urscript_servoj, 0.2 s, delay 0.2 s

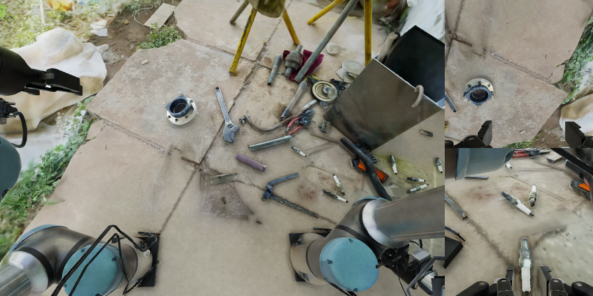R joints -51 -94 150 -103 -77 14, 59 -506 17, 66 25 -71, 35 -94 0, 36. L joints 73 -126 113 -102 -83 -15, 371 365 408, 44 0 -90, 1 100 0, 88. Camera 60 21 782, 41 -4 -91, -2 -100 3
servoj([-0.8875, -1.6344, 2.6167, -1.7894, -1.3436, 0.2383]) # right
rq_move(151) # right
servoj([1.2662, -2.1928, 1.9671, -1.7805, -1.4415, -0.2621]) # left
rq_move(0) # left

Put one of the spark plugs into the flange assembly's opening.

servoj([-0.8875, -1.6311, 2.6186, -1.7946, -1.3436, 0.2392]) # right
rq_move(161) # right
